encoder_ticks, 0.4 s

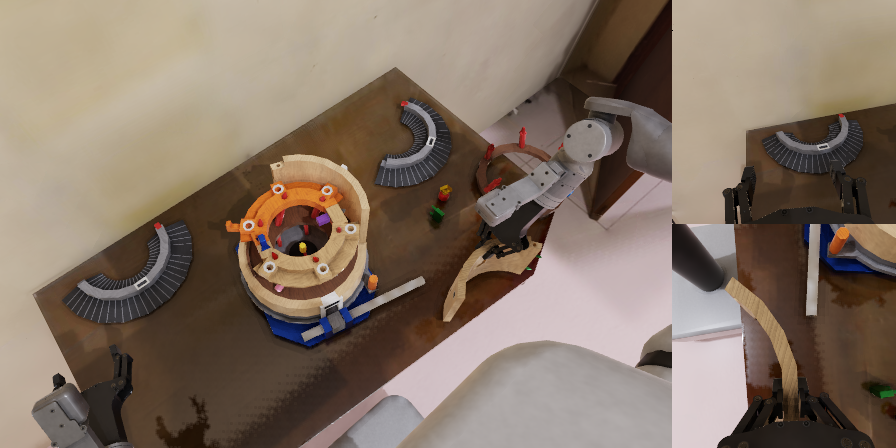R joints 93 102 -123 -101 23 -8 60, 241 -389 140, 7 49 -87, 99 -15 0, 13. L joints -14 68 56 -121 -58 -9 42, 469 216 214, 96 -15 -25, -16 -99 -1, 72. Camera 130 48 901, 37 -31 -88, -65 -76 0
3109,3207,649,902,2308,1961,2732,13,1894,2816,2686,676,1387,1949,2521,72

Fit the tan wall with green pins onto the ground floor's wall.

3125,3222,693,806,2309,2053,2760,0,1894,2816,2686,676,1387,1949,2521,72
